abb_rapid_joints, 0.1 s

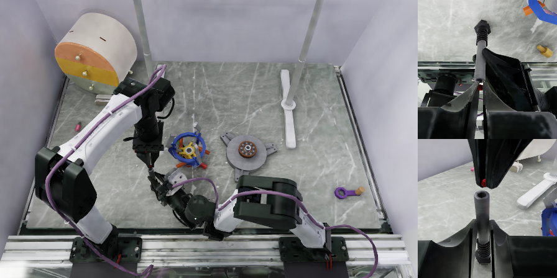R joints 79 125 49 85 35 -5, 189 173 111, 71 69 12, 70 -72 -1, 16. L joints -28 93 86 -85 0 -28, 209 175 174, -3 0 -100, -1 -100 0, 6. Camera -175 42 954, 51 -4 -86, -1 -100 4
T_ROB_R: MoveAbsJ [79.4,125.5,49.1,84.7,35.0,-4.5], vmax, fine, tool0;
T_ROB_R: g_MoveTo 15.8;
T_ROB_L: MoveAbsJ [-28.3,92.7,86.4,-85.0,-0.3,-28.2], vmax, fine, tool0;
T_ROB_L: g_MoveTo 6.3;

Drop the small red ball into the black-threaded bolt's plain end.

T_ROB_R: MoveAbsJ [79.4,125.6,49.4,84.6,34.6,-4.6], vmax, fine, tool0;
T_ROB_R: g_MoveTo 0.0;
T_ROB_L: MoveAbsJ [-27.9,91.2,84.5,-84.1,-0.2,-28.3], vmax, fine, tool0;
T_ROB_L: g_MoveTo 0.0;
